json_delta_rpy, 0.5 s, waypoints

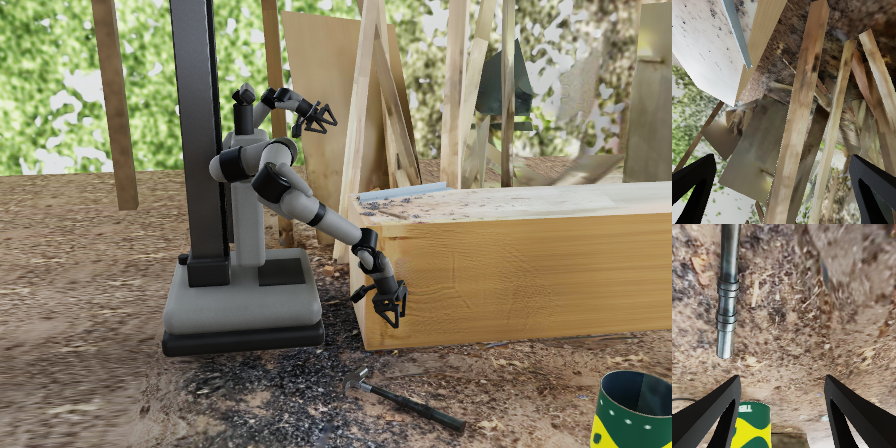R 378 -423 223, 32 -11 -94, 50 86 7, 55. L 278 252 624, 80 -5 -60, -30 84 -46, 89. Camera 10 -1809 1018, 13 93 -34, 99 -14 0

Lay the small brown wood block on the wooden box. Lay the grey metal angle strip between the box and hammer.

{"right": {"position": {"x": 26.3, "y": 63.5, "z": 134.1}, "rotation": {"roll": 0.1, "pitch": 2.1, "yaw": 13.6}, "grip": 0.57}, "left": {"position": {"x": 0.6, "y": 3.4, "z": -10.4}, "rotation": {"roll": -0.4, "pitch": 1.2, "yaw": -0.6}}}
